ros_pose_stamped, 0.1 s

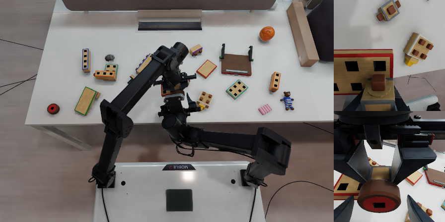R 317 -3 148, 97 -4 -24, 2 -96 27, 71. L 356 -1 146, 2 -26 -96, 2 -96 27, 31. Camera -42 57 907, 36 -1 -93, -1 -100 1
right_pose: {position: {x: 0.3167, y: -0.0031, z: 0.1477}, orientation: {x: 0.781, y: 0.092, z: 0.610, w: 0.100}}
right_gripper: {position: 0.0707}
left_pose: {position: {x: 0.3562, y: -0.0012, z: 0.1463}, orientation: {x: 0.991, y: 0.012, z: 0.010, w: 0.134}}
left_gripper: {position: 0.0309}

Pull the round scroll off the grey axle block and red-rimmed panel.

right_pose: {position: {x: 0.3227, y: -0.0017, z: 0.1483}, orientation: {x: 0.779, y: 0.091, z: 0.612, w: 0.096}}
right_gripper: {position: 0.0701}
left_pose: {position: {x: 0.3563, y: -0.0012, z: 0.1461}, orientation: {x: 0.991, y: 0.012, z: 0.009, w: 0.133}}
left_gripper: {position: 0.0000}
